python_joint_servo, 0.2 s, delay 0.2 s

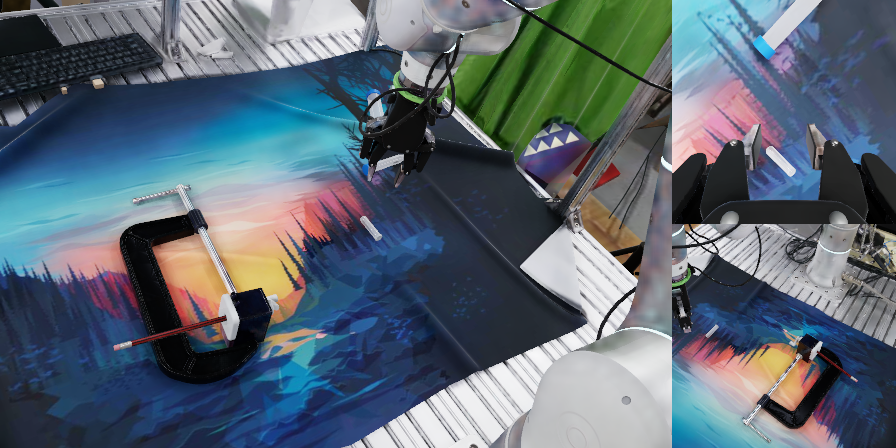R joints -5 -27 -9 109 6 45 21, 547 -244 72, -1 1 -100, -63 -78 0, 43. Camera -19 437 815, 48 -51 -71, -53 -82 22
arm.servo_j([-0.092, -0.473, -0.164, 1.899, 0.109, 0.784, 0.371])
arm.gripper.move(0.043)

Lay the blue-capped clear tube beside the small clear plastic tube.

arm.servo_j([-0.087, -0.617, -0.273, 1.652, 0.204, 0.666, 0.791])
arm.gripper.move(0.042)
